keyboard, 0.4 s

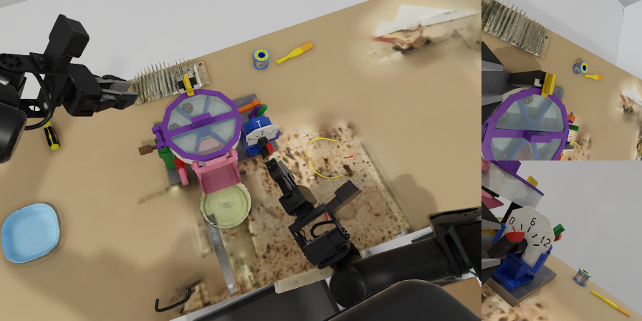R 86 737 270, -46 10 88, 51 84 17, 31. L -231 563 365, 58 71 40, 57 0 -82, 26. Camera 822, 0 93 36, 100 0 0

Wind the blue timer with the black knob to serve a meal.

R> a1 r1 i6 l17
